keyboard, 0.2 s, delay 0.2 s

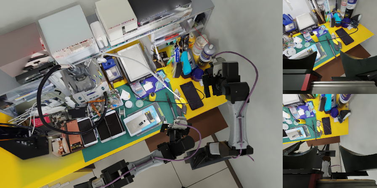R 320 1161 352, -14 89 44, 96 3 26, 83. L 152 1324 236, 5 33 94, 99 7 -8, 86. Camera 1463, -1 96 27, 100 1 0

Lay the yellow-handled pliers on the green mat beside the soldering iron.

L> d1 f2
